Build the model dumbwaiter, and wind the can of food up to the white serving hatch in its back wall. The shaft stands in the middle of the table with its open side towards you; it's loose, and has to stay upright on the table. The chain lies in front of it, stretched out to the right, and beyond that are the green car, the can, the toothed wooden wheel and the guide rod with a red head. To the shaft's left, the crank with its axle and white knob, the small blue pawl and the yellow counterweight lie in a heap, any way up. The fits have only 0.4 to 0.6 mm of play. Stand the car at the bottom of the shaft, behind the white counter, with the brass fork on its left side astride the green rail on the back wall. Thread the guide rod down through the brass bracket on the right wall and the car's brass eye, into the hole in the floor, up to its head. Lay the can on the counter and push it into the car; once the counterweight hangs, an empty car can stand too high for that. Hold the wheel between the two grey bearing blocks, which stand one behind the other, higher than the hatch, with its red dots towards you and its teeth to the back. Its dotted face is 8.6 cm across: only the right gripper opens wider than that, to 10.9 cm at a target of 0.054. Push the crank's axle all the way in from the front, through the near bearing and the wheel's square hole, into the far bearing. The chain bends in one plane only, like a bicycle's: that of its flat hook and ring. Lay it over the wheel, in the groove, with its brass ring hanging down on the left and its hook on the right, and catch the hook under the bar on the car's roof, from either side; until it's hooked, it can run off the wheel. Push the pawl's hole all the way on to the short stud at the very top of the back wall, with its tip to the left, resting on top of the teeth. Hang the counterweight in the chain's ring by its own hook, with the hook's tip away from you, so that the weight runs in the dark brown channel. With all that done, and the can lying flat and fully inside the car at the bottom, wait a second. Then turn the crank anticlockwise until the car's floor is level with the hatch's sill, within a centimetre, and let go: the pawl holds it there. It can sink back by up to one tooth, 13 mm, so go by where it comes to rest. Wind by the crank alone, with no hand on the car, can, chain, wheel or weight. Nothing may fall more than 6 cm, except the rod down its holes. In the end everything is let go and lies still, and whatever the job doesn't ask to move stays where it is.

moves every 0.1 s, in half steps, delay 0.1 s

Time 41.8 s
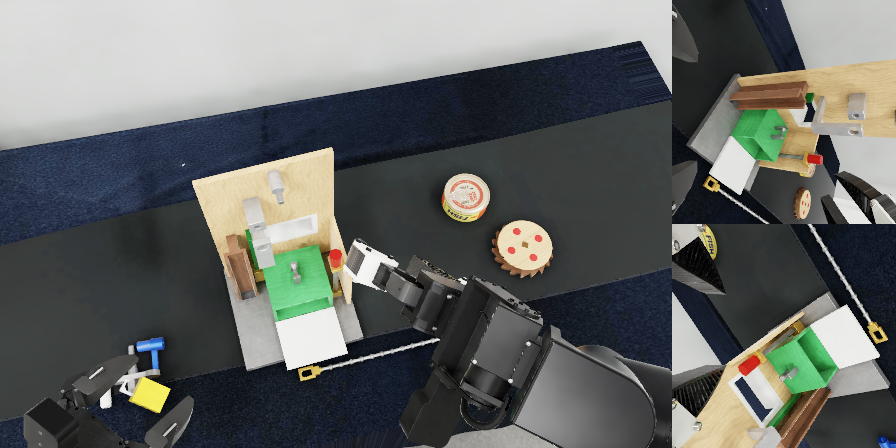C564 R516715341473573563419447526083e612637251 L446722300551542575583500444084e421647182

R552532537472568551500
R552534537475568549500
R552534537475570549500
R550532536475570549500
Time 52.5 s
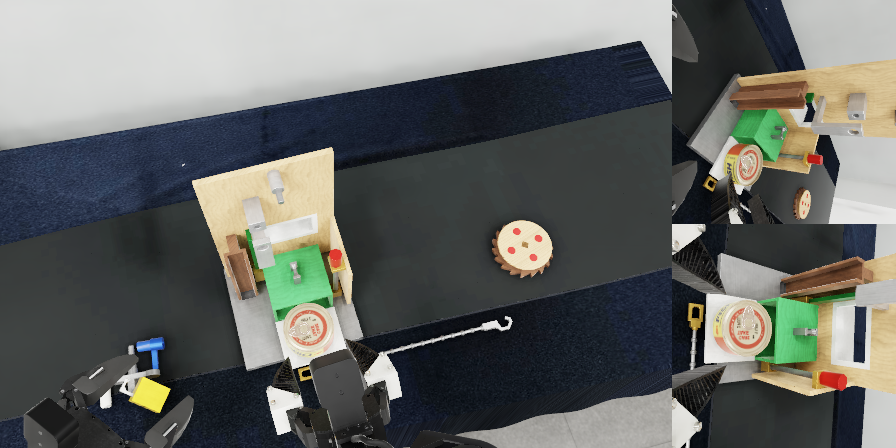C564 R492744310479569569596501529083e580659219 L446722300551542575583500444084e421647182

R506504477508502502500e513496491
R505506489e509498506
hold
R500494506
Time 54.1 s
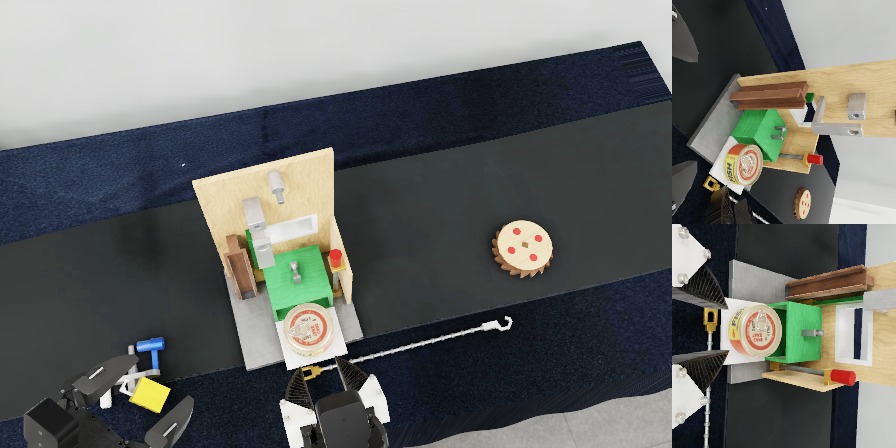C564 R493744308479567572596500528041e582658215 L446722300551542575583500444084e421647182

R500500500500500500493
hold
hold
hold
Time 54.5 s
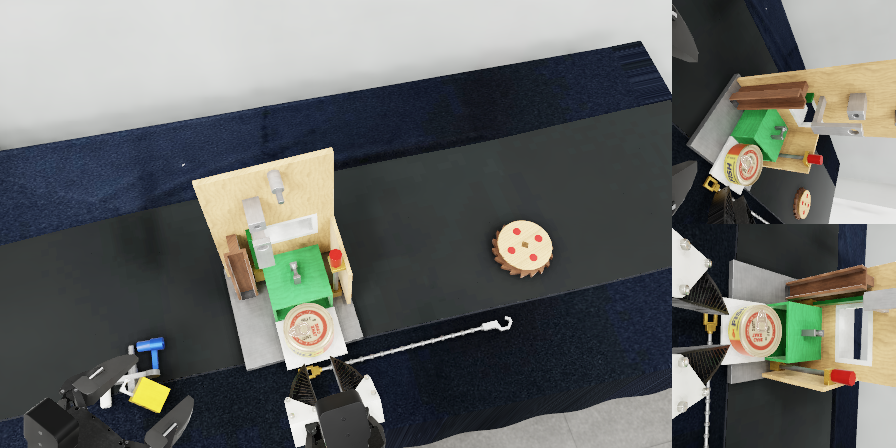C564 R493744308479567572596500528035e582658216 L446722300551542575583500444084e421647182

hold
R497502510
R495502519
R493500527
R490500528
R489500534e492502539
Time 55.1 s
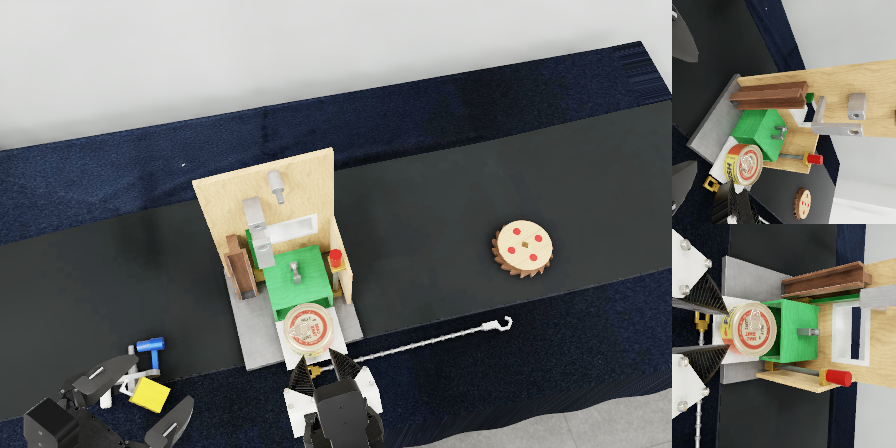C564 R492744312479567572596500528035e581659219 L446722300551542575583500444084e421647182

R489500541e490502547
R487496548
R488496546
R491498527
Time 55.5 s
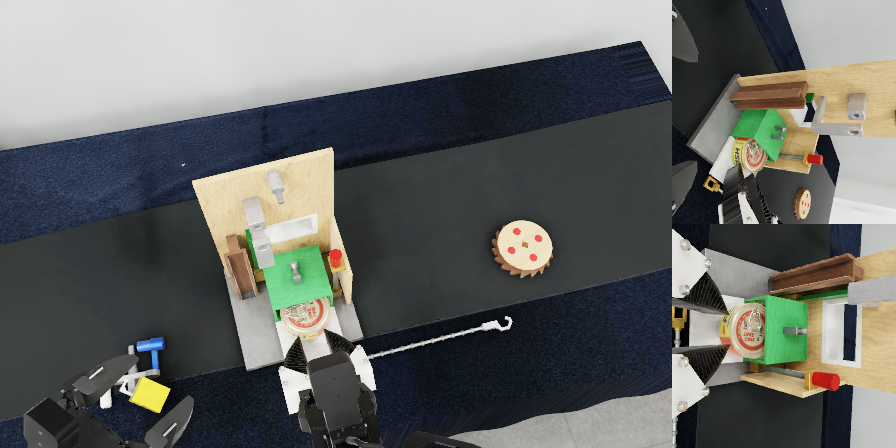C564 R490745320479567572596500528035e579659226 L446722300551542575583500444084e421647182

R492498523
R492502523e493498533
R491500527e494498538
R494496521
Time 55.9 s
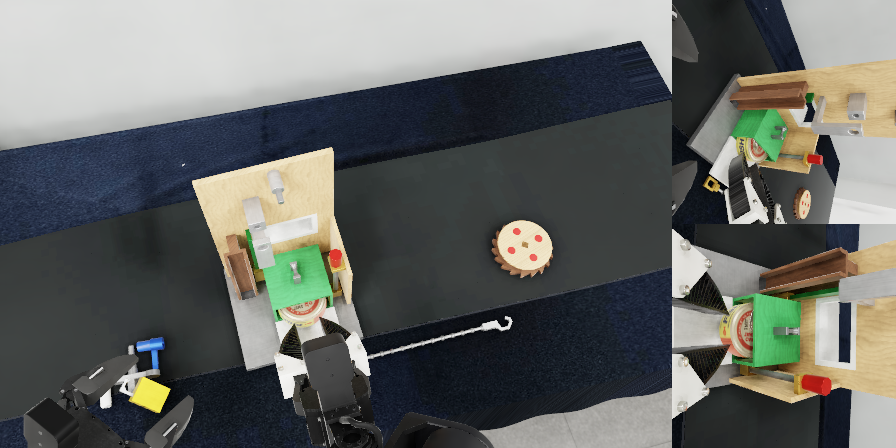C564 R488745324479567571596501527035e577659229 L446722300551542575583500444084e421647182

R496498515
R496500514
R496500515
R493500517e495496526
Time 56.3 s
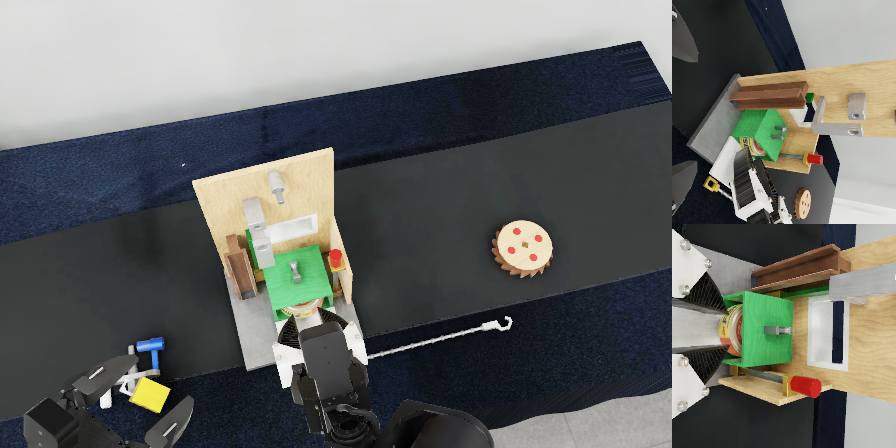C564 R488745327479567572596500528035e576658233 L446722300551542575583500444084e421647182

R493500517e497496528
R494498513
R498498506
hold
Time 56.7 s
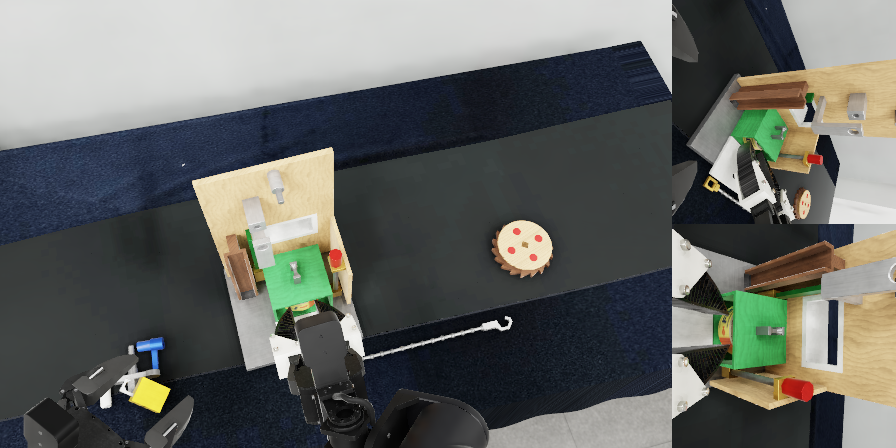C564 R487744329479567572596500528035e576658236 L446722300551542575583500444084e421647182

hold
hold
R504500485498500499540 L497506497501498504473
R511500468498500499540 L493514494502494509474
R527502445498500499540 L493518488501494511477
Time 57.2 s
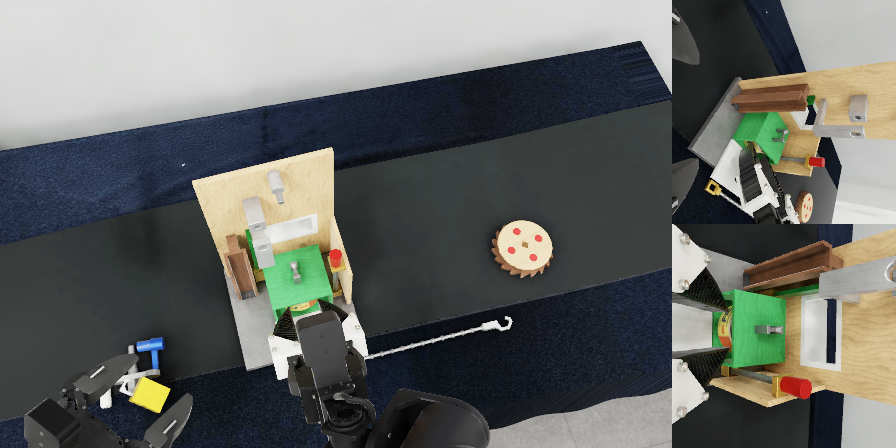C564 R487744328479567572596500527050e577658236 L445723300548543576584502446075e422647182

R546504429497500497524 L495516488499494510489
R584498471493496496513 L491520487500492515500
R612492515488494497506 L486526484501490519500
R638480555491496494500 L485532479499488520500
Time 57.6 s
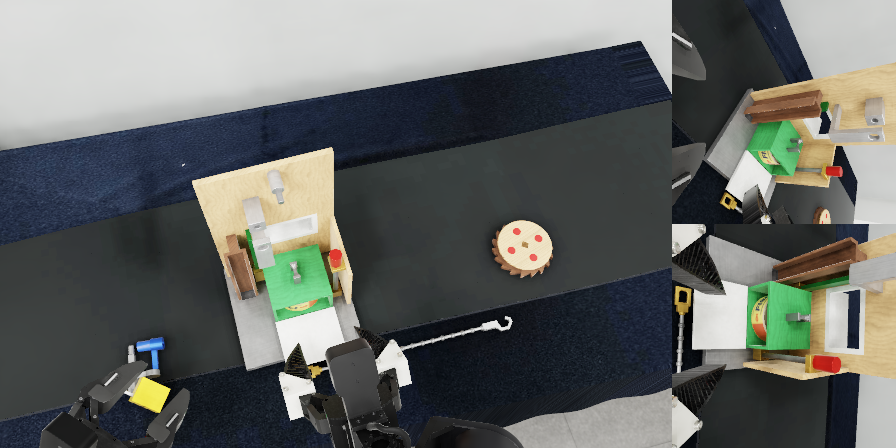C564 R499744320479570568596500529082e589655232 L443726298539547579586512451058e423647179

R632478556493496496500 L487532480499488520500
R629480553491496496500 L488532482501488521500
R631482553491496494500 L489534480498488522500
R630480555491494494500 L489534478496488522500
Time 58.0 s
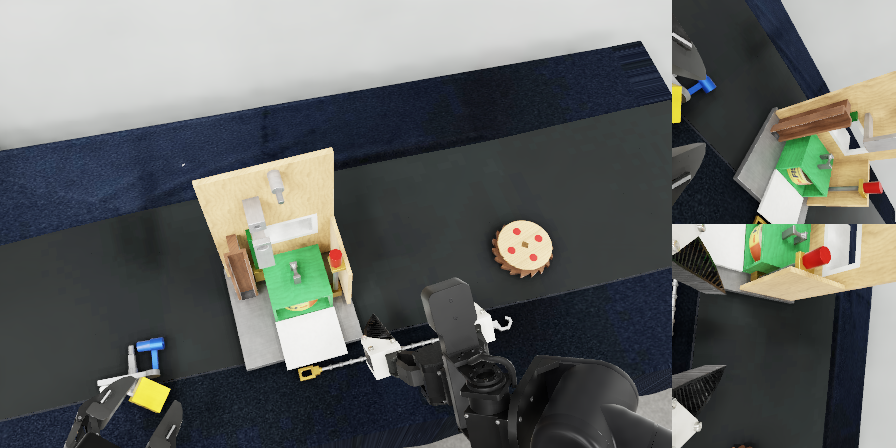C564 R526741330479576562595500533083e609645238 L438733295523552582588526459058e425648175

R630478555491494496500 L489530480499488520500
R634478558493496496500e554440514 L490530483499488518500
R634482556493496494500e544446514 L490530483497490518500
R636486550491496494500 L492526483498492516500
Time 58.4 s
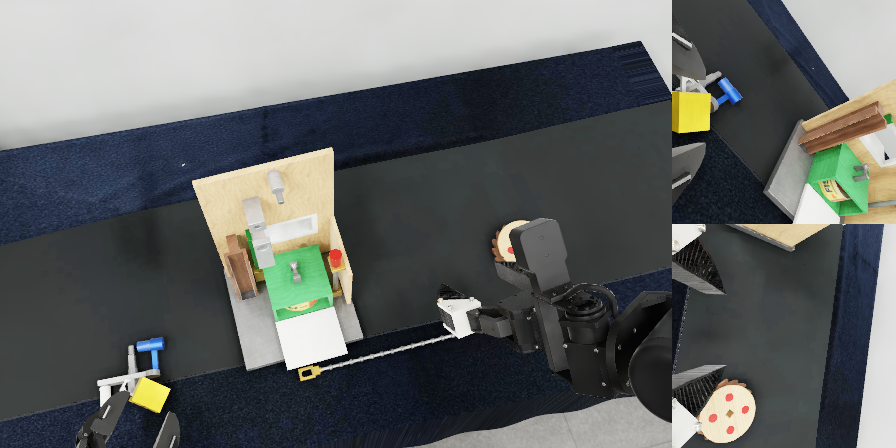C564 R551737341478580555593500537083e622632243 L435739292507555583586540467058e428649173

R638486551489496493500 L493522486499494512500
R611482548493496494500 L495520486497494512500
R583486539495498497500 L493520488497494512500
R539496517 L500510494498496506500
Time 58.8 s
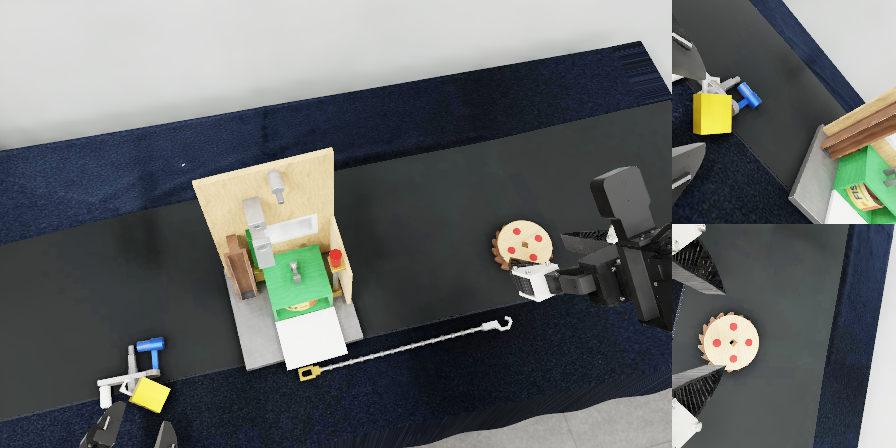C564 R575734350478585548591500541083e628622247 L433743290496556583583549472058e431650173

R517498507 L501506496
hold
R497502497
R499502498
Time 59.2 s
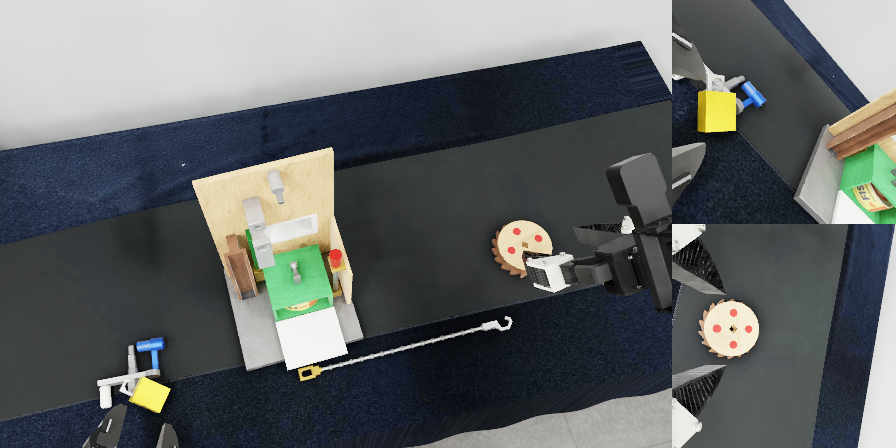C564 R578734351479585548591500541083e628621248 L433744289495556583583549472058e432650173

R499502498
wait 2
L499510512
L498516524501502498500
L497514528
L495508517
L500508515
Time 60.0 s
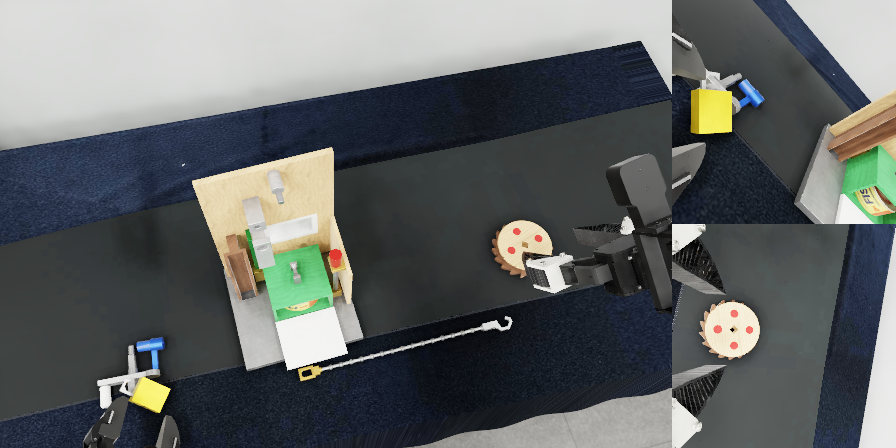C564 R577734351479585548591500541083e628621248 L432747293495556583583549472058e433652178

L500510515
L500508516
L498508514
L499506512
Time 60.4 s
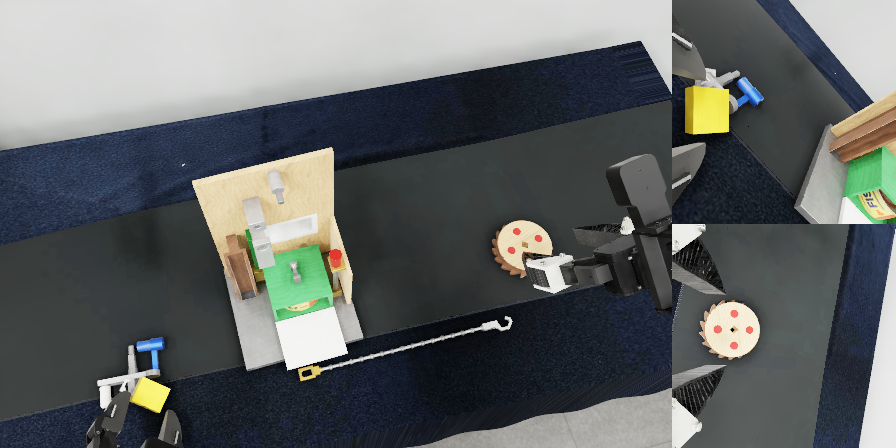C564 R577734351479585548591500541083e628621248 L432748295495556583583548472058e434653180

L499506512
L500506515
L501502511
L501500504
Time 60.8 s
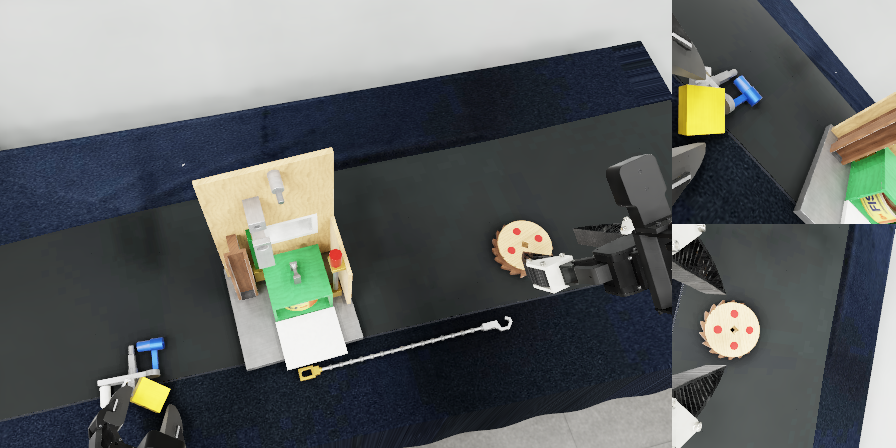C564 R577734351479585548591500541083e628621248 L432750297495556583583548472058e434654183

hold
hold
L499500502500500500460
L499500502500500500460
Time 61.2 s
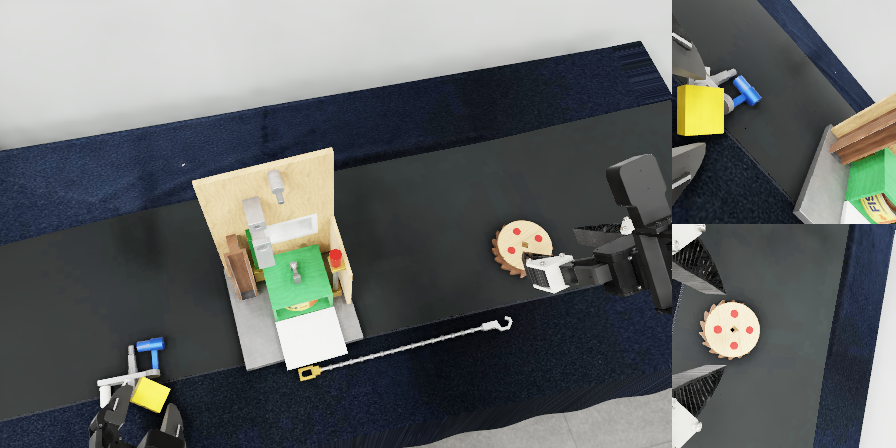C564 R577734351479585548591500541083e628621248 L432750297495556583583548472054e434654183

L499500502500500500460
L499500502500500500460
L499500502500500500460
L500500500500500500460
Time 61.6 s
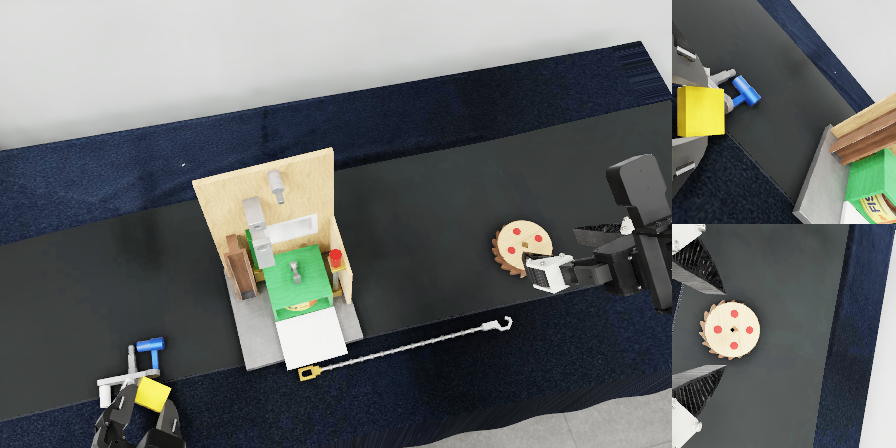C564 R577734351479585548591500541083e628621248 L432750297496556583583548472044e434654183

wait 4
L500488500
L500478500
L496460501499502502490
L489448501501504504490
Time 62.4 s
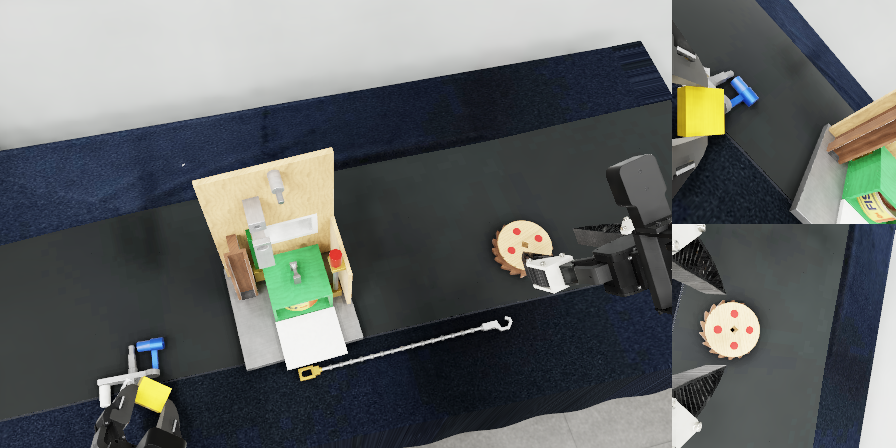C564 R577734351479585548591500541083e628621248 L432747297496558582582548470044e431651180

L450440493498524532490
L416444482491542558490
L410458482490550568490
L433472488490554568490
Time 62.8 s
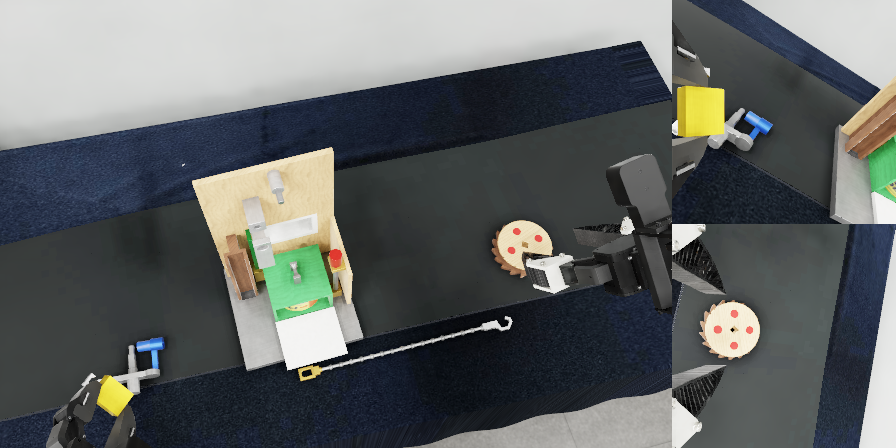C564 R577734351479585548591500541083e628621248 L419738294496560580557567453044e420645177

L449488489488556567490
L454492494489556565490
L464498497489558563490
L466502497489560563490
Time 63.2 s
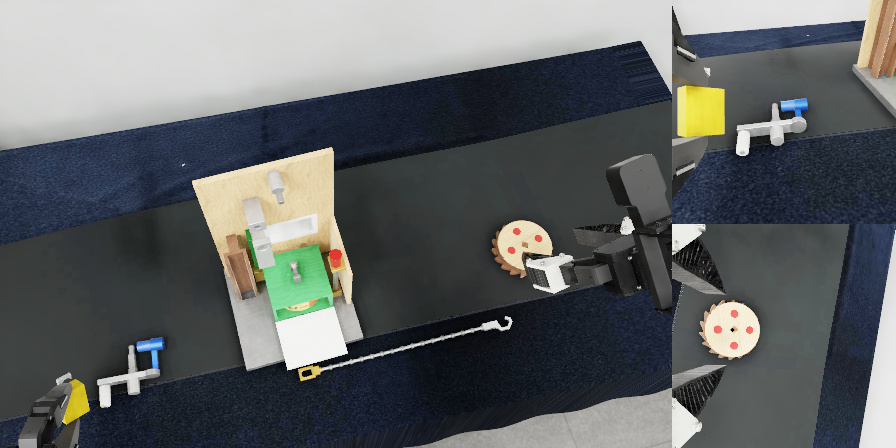C564 R577734351479585548591500541083e628621248 L408736291497566575487574434044e405634181

L466506497489560563490
L467506500490560561490
L471508499490562560490
L469506500490562560490
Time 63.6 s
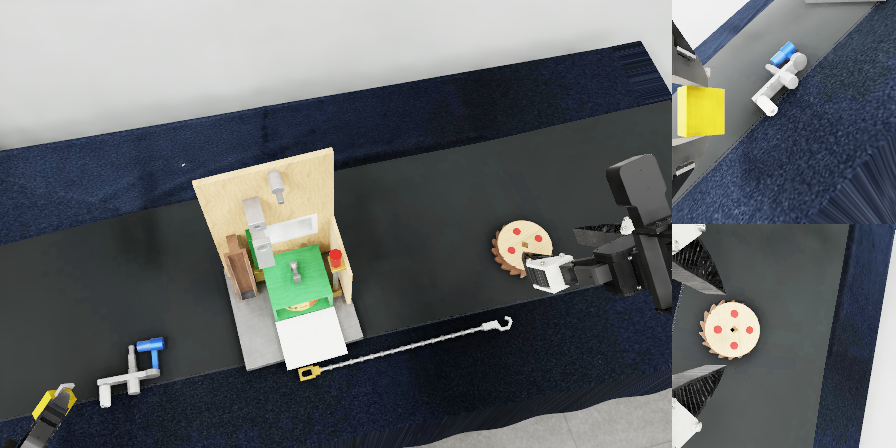C564 R577734351479585548591500541083e628621248 L402738290500571570429549450044e400629187

L467508500490562560490
L469506500491564558490
L471518501492560552490
L473530501495554544490
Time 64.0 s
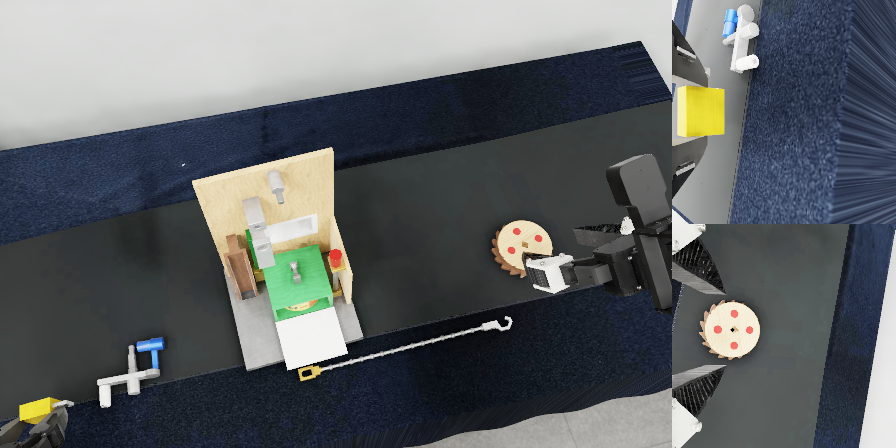C564 R577734351479585548591500541083e628621248 L396741288500576565401509489044e397626192

L485534502496528524490
L495530503498506506490
L498514506
L495502505
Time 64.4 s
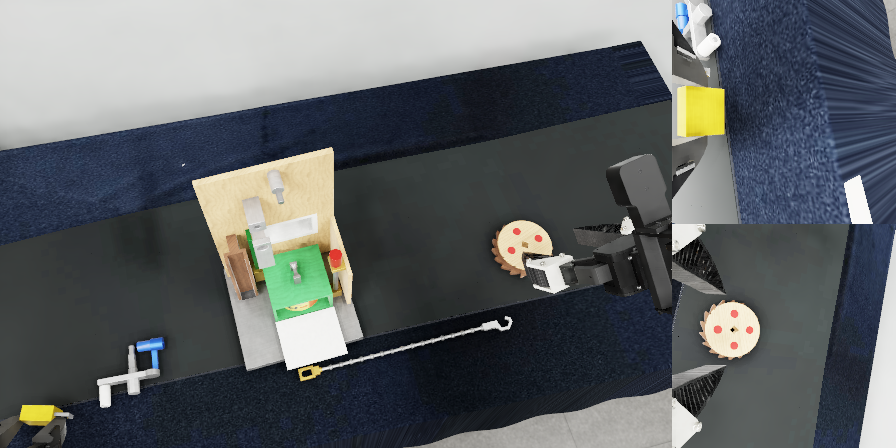C564 R577734351479585548591500541083e628621248 L396747288501578563400500502044e399629196

L494494507
L498494506
L498494506
L498494506
L498496506
L499496504
